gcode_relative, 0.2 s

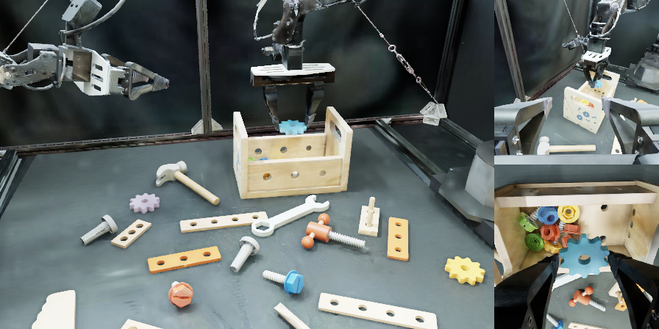R 203 -141 121, 0 -1 -100, -7 -100 1, 51. L 168 112 236, 41 -89 -22, -90 -43 8, 61. Camera -589 108 469, 87 -18 -47, -20 -98 0

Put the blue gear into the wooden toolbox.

T1 G91 G1 X-0.1 Y-0.3 Z-4.9 A0.0 B0.0 C0.0 S36.3
